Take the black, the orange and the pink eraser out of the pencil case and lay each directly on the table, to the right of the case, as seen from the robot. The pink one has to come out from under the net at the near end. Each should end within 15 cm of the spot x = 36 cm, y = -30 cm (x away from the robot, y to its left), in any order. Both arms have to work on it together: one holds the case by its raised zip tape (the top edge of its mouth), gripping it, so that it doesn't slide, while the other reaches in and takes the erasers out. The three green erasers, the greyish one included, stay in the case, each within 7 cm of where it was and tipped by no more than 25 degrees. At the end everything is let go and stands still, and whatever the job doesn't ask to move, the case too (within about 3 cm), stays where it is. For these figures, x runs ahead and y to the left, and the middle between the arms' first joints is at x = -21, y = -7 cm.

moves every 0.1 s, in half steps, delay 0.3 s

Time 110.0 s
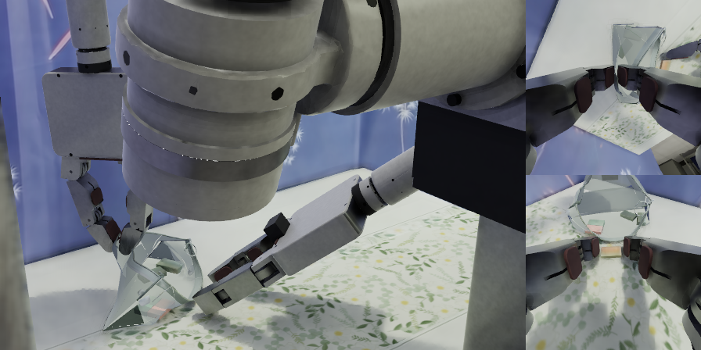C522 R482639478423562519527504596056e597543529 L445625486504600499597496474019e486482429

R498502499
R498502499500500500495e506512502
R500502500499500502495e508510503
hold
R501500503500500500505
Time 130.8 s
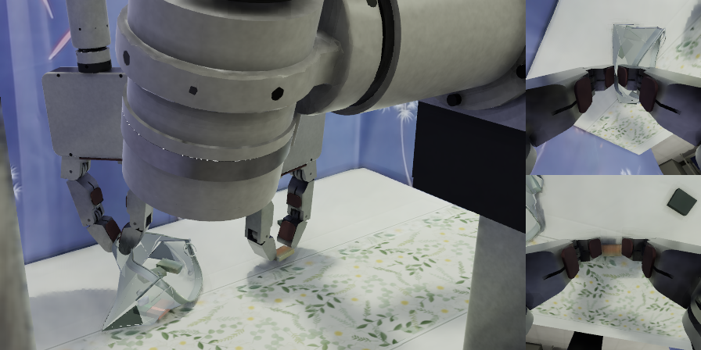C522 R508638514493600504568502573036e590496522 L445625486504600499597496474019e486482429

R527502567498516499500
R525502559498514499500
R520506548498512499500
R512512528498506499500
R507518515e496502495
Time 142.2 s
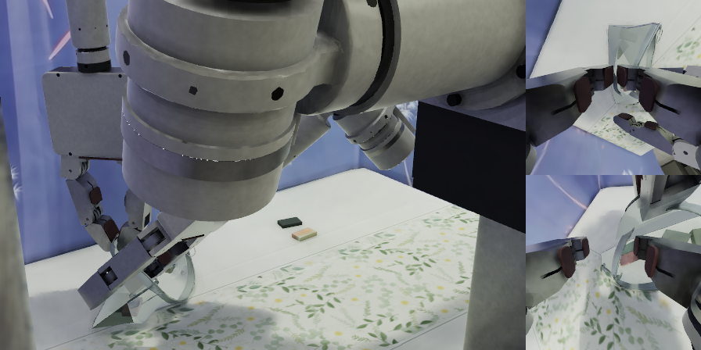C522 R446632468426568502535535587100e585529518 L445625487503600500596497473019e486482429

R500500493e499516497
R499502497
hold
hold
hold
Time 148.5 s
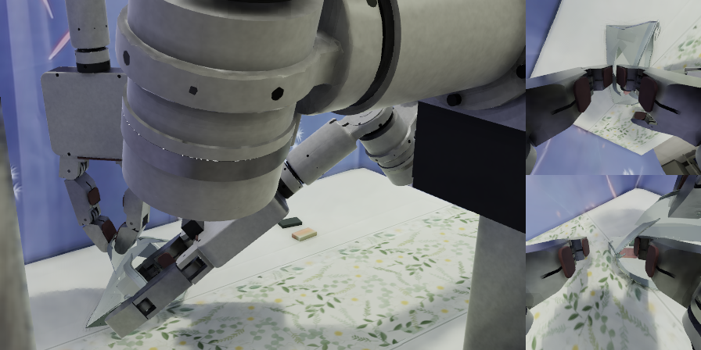C522 R452635460422561488496514599100e593536528 L444625487503600499596497473019e486482429

R511502495
R507502497
hold
hold
hold
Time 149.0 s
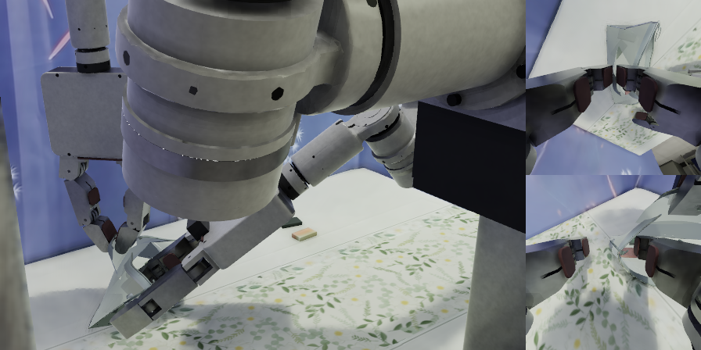C522 R454635460421561488496514599100e594538528 L444625487503600499597497475019e486482429

R504500498
R505500496
R508502496
R511502495
R509502497
R507502497
R504502498
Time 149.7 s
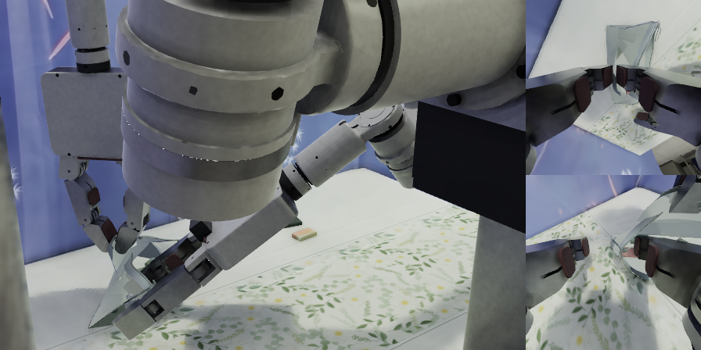C522 R455635459421561488496514599100e595538529 L444625487503600499597497475019e486482429

hold
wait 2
R500494500
R499490502
R494490498
R489490498
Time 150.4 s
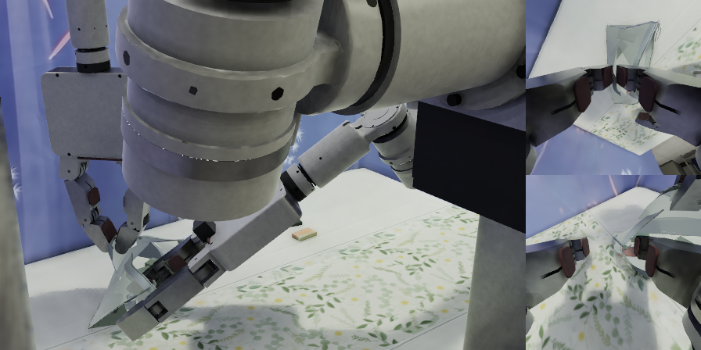C522 R456635459422561488496514599100e595538529 L444625487503600499597497475019e486482429

R485494494
R481498492
R485500494
R489500498
R496500499
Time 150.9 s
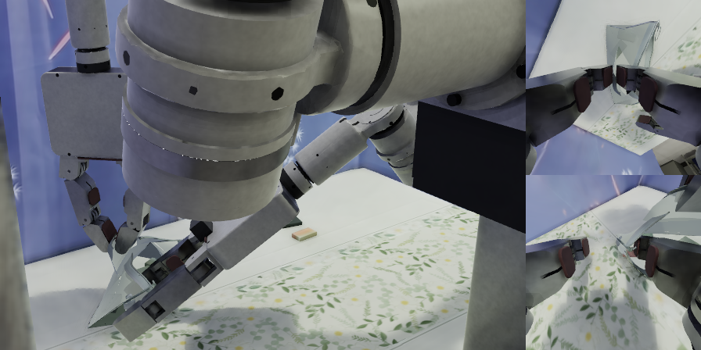C522 R455634456422562487496516599100e594537528 L444625487503600499596497474019e486482429

hold
hold
hold
R501500498501498506500
R502502501503498509500
R506506502502498511500
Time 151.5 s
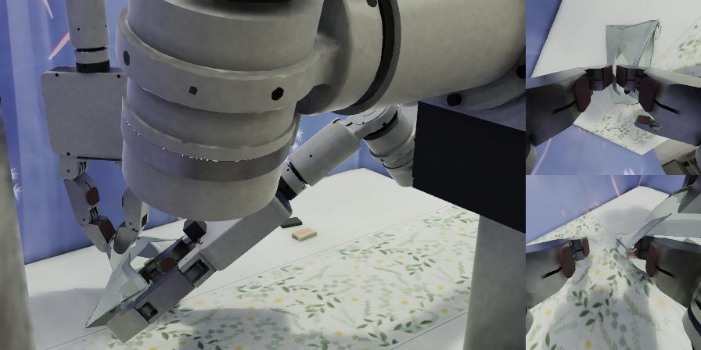C522 R453634456422562487497516599100e593537527 L444625487502600499596497473019e486482429

R508506503503496514500
R507506505503498509500
R505506503501500506500
hold
R502504501
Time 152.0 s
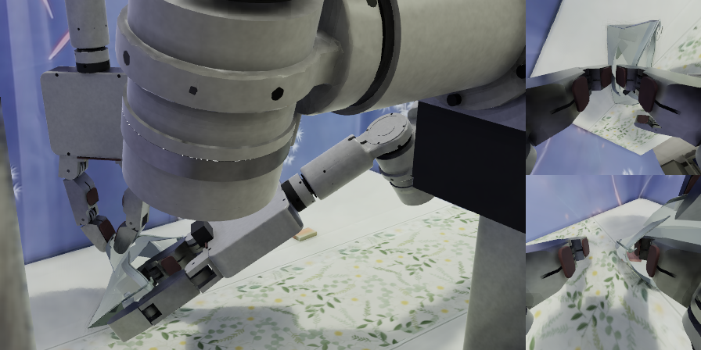C522 R453634457417554487492512599100e598546529 L444625487503600499596497473019e486482429

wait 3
R499500502
R497502501
R496504499
R493504500
R493504500
R493504500e491490496
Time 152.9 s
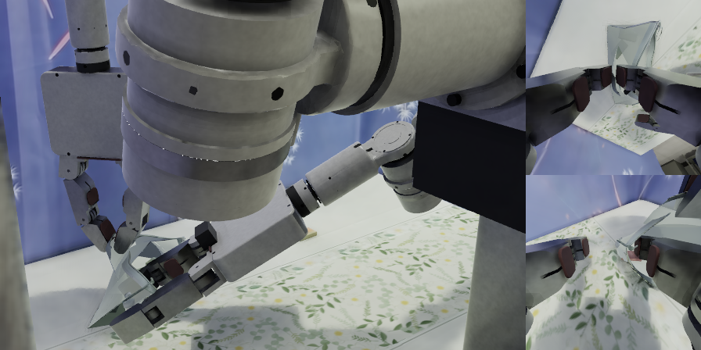C522 R453634457416552487492512599100e599550529 L444625487503600499596497473019e486482429

R496506499e492490497
R497506498
R498504499
R500504500
hold
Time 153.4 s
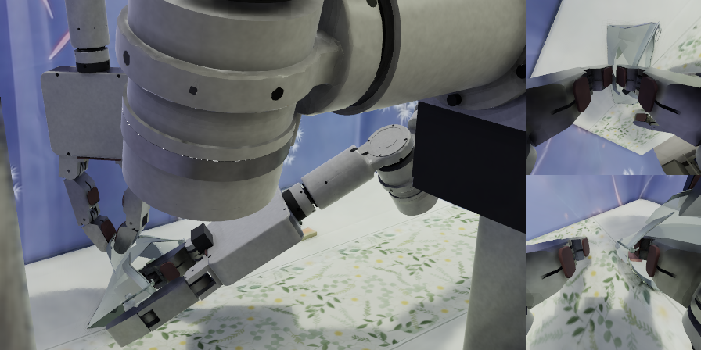C522 R452635456416552487492511599100e598549528 L444625487503600499596497473019e486482429

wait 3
R501502503
R504500505
R506502509
R506502509501502498500
R507502512e496488502
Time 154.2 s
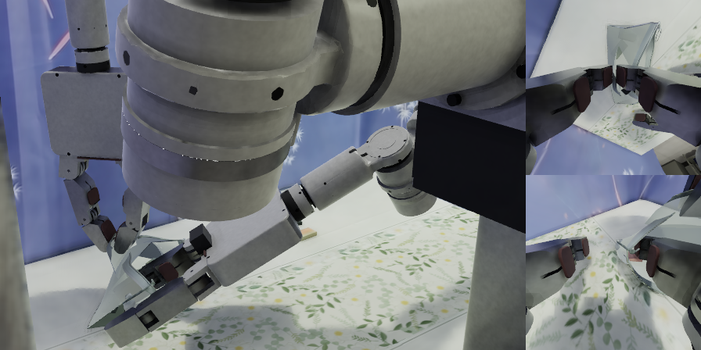C522 R452635457415552487492511599100e598549528 L444625487503600499596497473019e486482429

R506502509
R504502508503502499500
R505502506
hold
hold
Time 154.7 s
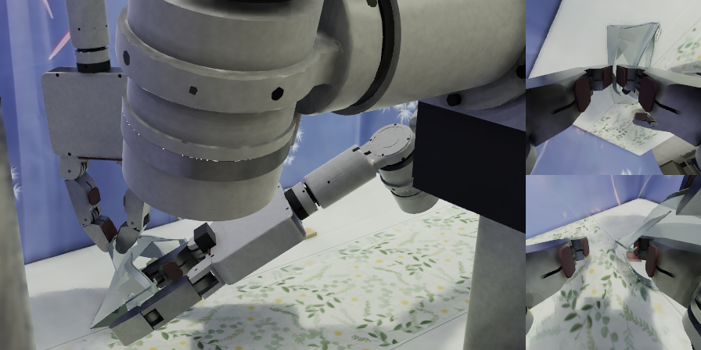C522 R453635458416552488492511599099e599548529 L445625487503600499597497474019e486482429

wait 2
R502500504
R503500507
R504502512
R504502512501502498500
R505502513
R507500512503502499500
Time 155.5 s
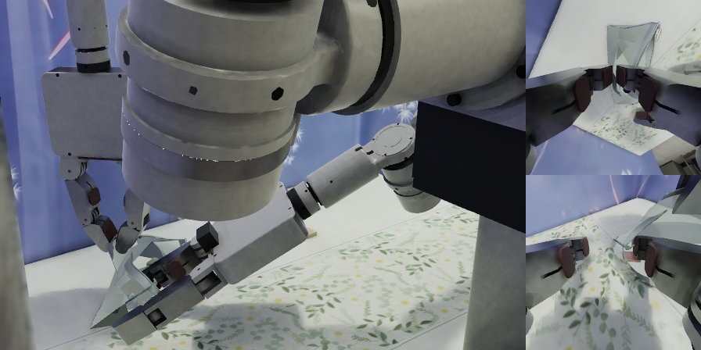C522 R454636459416553488493510599099e599547529 L445625487503600499597497474019e486482429

R505500513
R505502511502502501500
R505502511
R504502508
R502500504
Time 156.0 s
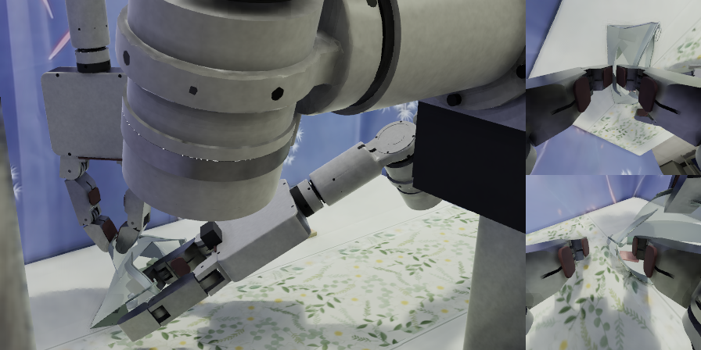C522 R455636462416553491494509599099e599546530 L445625487503600499597497474019e486482429

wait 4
R497498501
R494494498
R494494491498500499500
R495496482497498501500
R497496479497496501500
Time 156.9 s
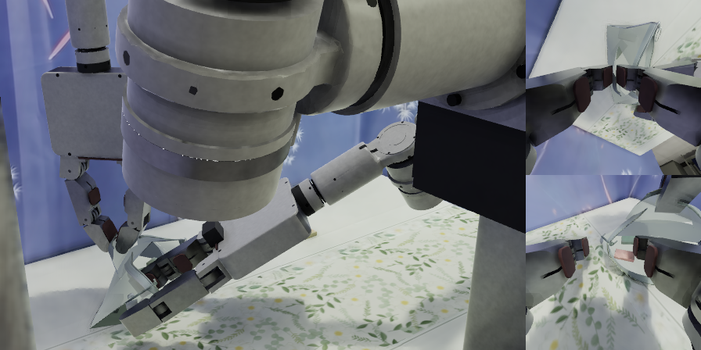C522 R455636465416553492496508600100e600546531 L445625487503600499597497474019e486482429

R497496479497496501500
R496498481
R496498481497496501500
R500502483
R499504487
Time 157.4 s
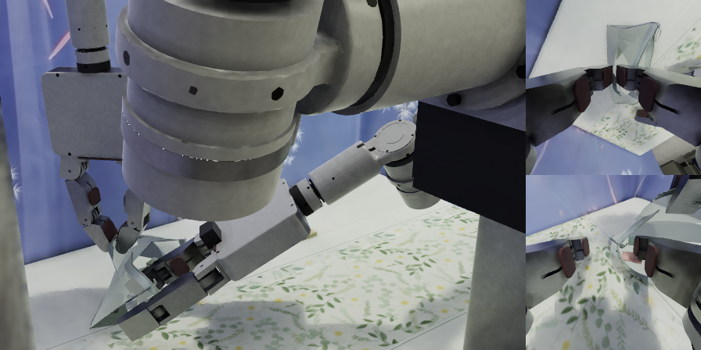C522 R455635460416553489493510599100e599546530 L445625487503600499596497474019e486482429

R500506493
R499506497
hold
hold
hold
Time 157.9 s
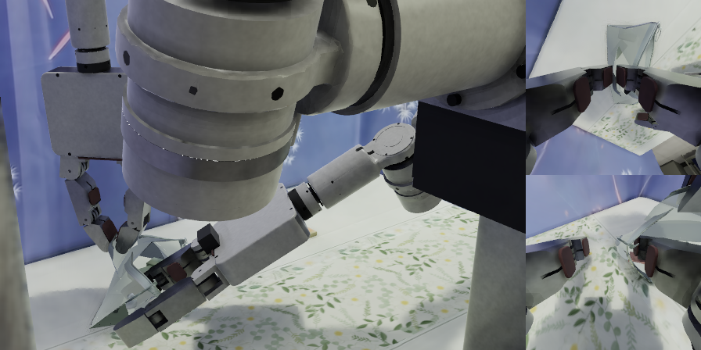C522 R454636457416553487492511599100e599548529 L445625487503600499596497474019e486482429

hold
R502502501
R502502504
R505502511
R508502513500502500500
R509502518
R509502518503504499500
R509502518
R510502514
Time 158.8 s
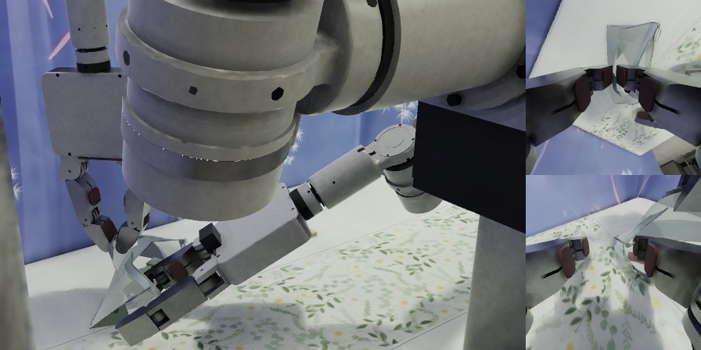C522 R455636458416552487492511599100e600548530 L445625487503600499597497474019e486482429

R509502516501502498500
R508502517501504498500
R509502516501504498500
R510502517503504499500
R510504517
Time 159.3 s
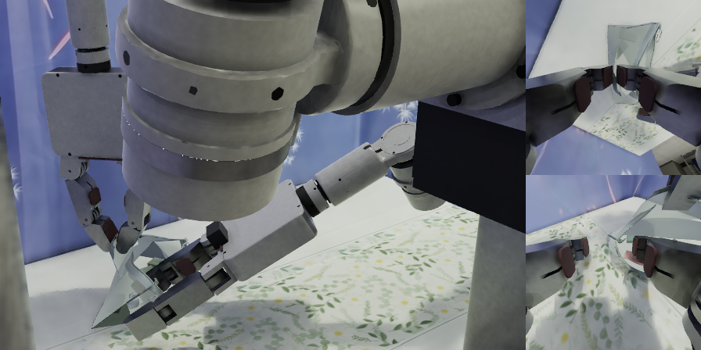C522 R457636462416553490494510599099e601547532 L445625487503600500597497474019e486482429

R509502516501504498500
R510502517501506498500
R510502517501506498500
R507502512
R504500505
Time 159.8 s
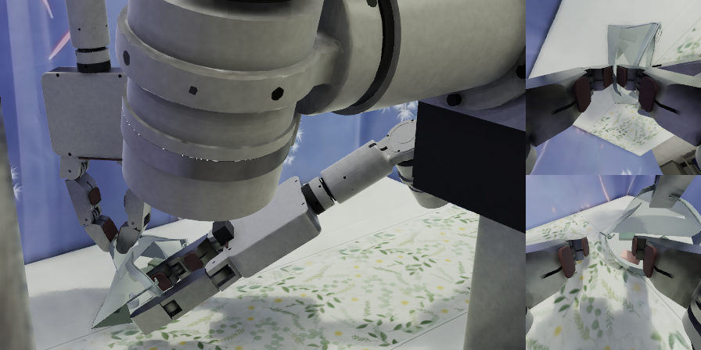C522 R459636466416554494498508600099e601546533 L445625487503600500597497474019e486482429

R502502504
R503502502e496492499
Re494492498
hold
hold
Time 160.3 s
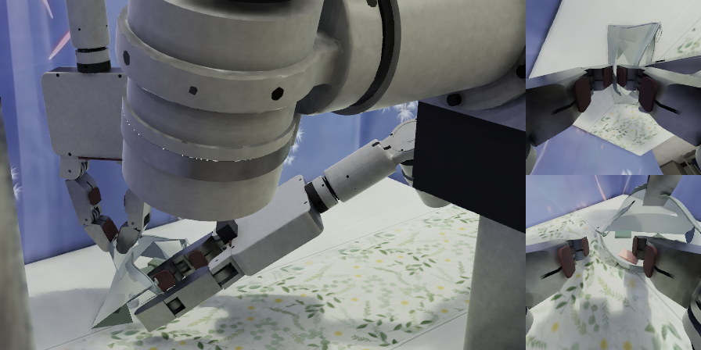C522 R461636468416554496500508600099e601545533 L445625487503600500597497474019e486482429

hold
R498496496
R493490493
R488492482501498498500
R484498474499496497500
R482498470499494497500
